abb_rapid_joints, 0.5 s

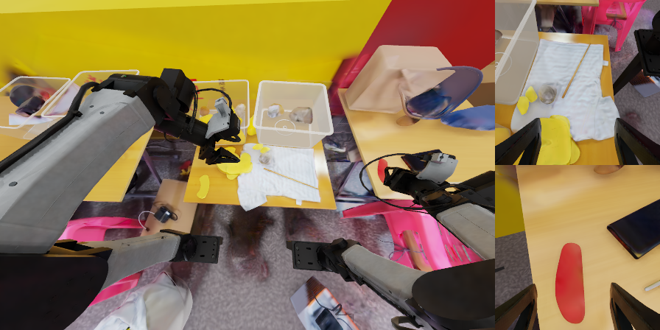R joints -56 79 36 1 -29 -27, 265 -477 62, 76 -27 -59, -30 -95 5, 66. L joints -8 85 78 -71 49 74, 267 66 182, 3 -76 -65, -100 -5 1, 66. Camera 57 10 509, 44 6 -90, 5 -100 -4
T_ROB_R: MoveAbsJ [-55.7,78.8,35.9,0.7,-28.5,-26.9], vmax, fine, tool0;
T_ROB_R: g_MoveTo 66.1;
T_ROB_L: MoveAbsJ [-7.5,85.4,77.5,-70.8,49.0,74.2], vmax, fine, tool0;
T_ROB_L: g_MoveTo 66.4;

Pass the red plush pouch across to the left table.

T_ROB_R: MoveAbsJ [-54.9,86.9,33.8,6.3,-28.5,-26.7], vmax, fine, tool0;
T_ROB_R: g_MoveTo 65.8;
T_ROB_L: g_MoveTo 66.2;
